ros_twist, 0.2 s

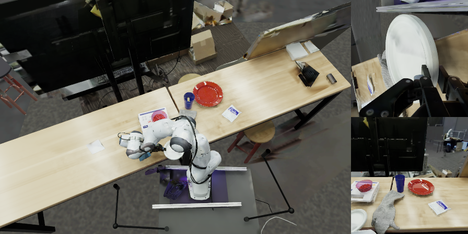R 179 267 42, -1 -85 -53, 1 53 -85, 17. Camera -407 197 1686, 46 -1 -89, 0 -100 1

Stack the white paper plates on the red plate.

twist: {linear: {x: 0.003, y: 0.000, z: 0.005}, angular: {x: 0.00, y: 0.00, z: 0.00}}
gripper: {position: 0.017}
